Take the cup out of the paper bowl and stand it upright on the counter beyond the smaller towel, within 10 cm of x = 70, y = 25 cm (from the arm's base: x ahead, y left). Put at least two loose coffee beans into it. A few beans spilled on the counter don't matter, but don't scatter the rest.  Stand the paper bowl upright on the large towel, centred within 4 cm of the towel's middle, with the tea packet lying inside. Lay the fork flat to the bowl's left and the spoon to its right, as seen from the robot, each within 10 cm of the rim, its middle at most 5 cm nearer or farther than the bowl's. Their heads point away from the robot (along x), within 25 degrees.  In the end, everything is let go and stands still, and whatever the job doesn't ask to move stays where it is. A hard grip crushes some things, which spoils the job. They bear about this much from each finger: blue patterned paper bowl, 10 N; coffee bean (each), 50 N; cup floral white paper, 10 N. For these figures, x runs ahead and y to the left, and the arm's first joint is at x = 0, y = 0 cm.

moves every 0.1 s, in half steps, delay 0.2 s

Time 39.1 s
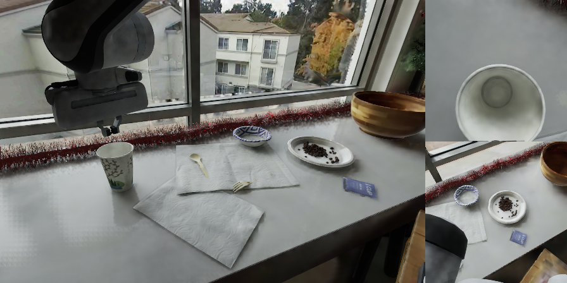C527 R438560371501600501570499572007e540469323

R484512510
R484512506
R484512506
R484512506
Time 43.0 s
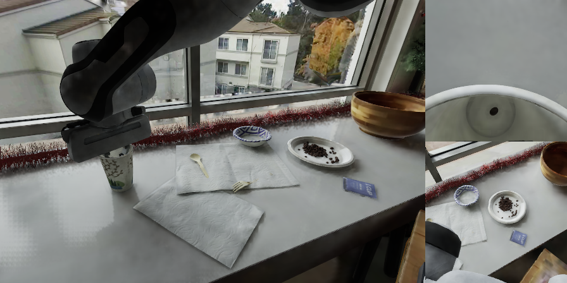C527 R437582374503600500567498574017e535483327

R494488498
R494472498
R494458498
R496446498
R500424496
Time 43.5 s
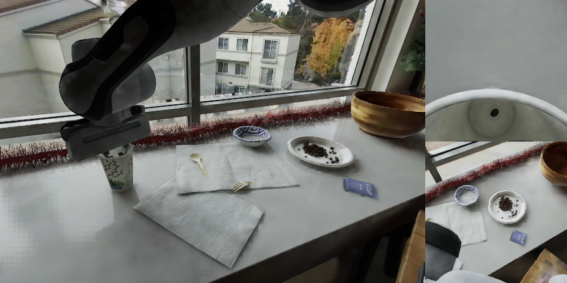C527 R436581374502600500567498574017e535483326

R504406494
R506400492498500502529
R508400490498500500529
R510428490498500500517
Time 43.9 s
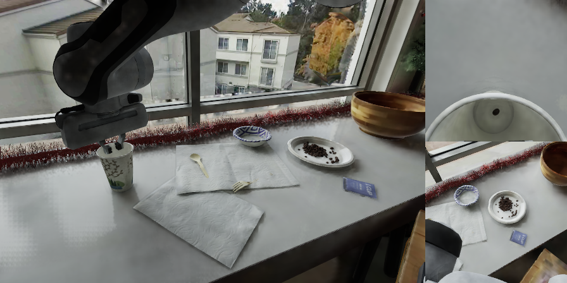C527 R435573375501600501567499574023e536479326

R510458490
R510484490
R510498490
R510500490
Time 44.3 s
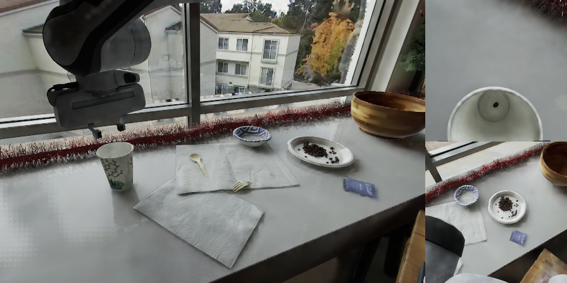C527 R435562375500600501568499574047e538475325

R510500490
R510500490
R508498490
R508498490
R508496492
